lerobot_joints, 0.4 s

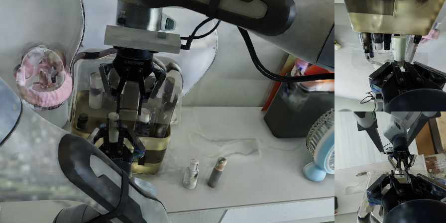R joints 137 -53 -95 -91 -36 81 54, 519 -122 267, -38 4 -92, 15 99 -2, 41. L joints -13 34 -40 -135 147 80 -156, 529 -95 222, 98 -9 20, 11 99 -7, 23. Camera -3 -3 751, 70 -28 -66, -20 -96 19
{"right_j1.pos": 136.7, "right_j2.pos": -52.6, "right_j3.pos": -94.9, "right_j4.pos": -91.1, "right_j5.pos": -35.7, "right_j6.pos": 80.8, "right_j7.pos": 54.1, "right_grip.pos": 47, "left_j1.pos": -12.7, "left_j2.pos": 33.7, "left_j3.pos": -40.5, "left_j4.pos": -134.5, "left_j5.pos": 146.6, "left_j6.pos": 79.6, "left_j7.pos": -155.8, "left_grip.pos": 26}

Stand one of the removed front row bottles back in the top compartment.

{"right_j1.pos": 136.3, "right_j2.pos": -52.9, "right_j3.pos": -94.6, "right_j4.pos": -91.0, "right_j5.pos": -35.8, "right_j6.pos": 80.9, "right_j7.pos": 53.1, "right_grip.pos": 0, "left_j1.pos": -11.5, "left_j2.pos": 33.5, "left_j3.pos": -41.3, "left_j4.pos": -135.1, "left_j5.pos": 148.3, "left_j6.pos": 79.8, "left_j7.pos": -154.4, "left_grip.pos": 0}
